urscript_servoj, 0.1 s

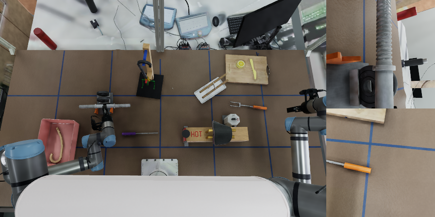R joints 97 -102 106 -92 131 -8, 414 -853 268, 10 -6 -99, 8 -99 7, 87. L joints -17 -94 -108 -102 -40 -180, 485 384 120, 85 28 -45, 48 -3 88, 25. Camera 146 -32 1460, 23 0 -97, -1 -100 0
servoj([1.6892, -1.7861, 1.8526, -1.5987, 2.2881, -0.1341]) # right
rq_move(1) # right
servoj([-0.3041, -1.6422, -1.8932, -1.7856, -0.6900, -3.1439]) # left
rq_move(181) # left

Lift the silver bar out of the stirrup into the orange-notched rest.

servoj([-0.3077, -1.6087, -1.8455, -1.8399, -0.7188, -3.1577]) # left
rq_move(255) # left
